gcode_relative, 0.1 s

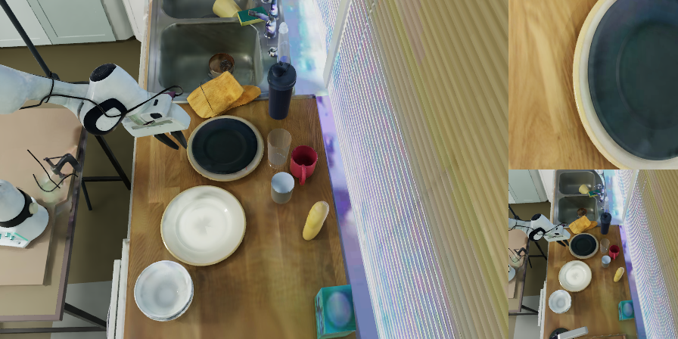R 542 113 131, 43 -11 -90, 87 -22 45, 33. Camera 715 -569 1207, 4 47 -88, 100 -8 0

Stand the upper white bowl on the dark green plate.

G91 G1 X-4.4 Y-13.5 Z0.8 A0.4 B0.4 C-0.7 S33.7
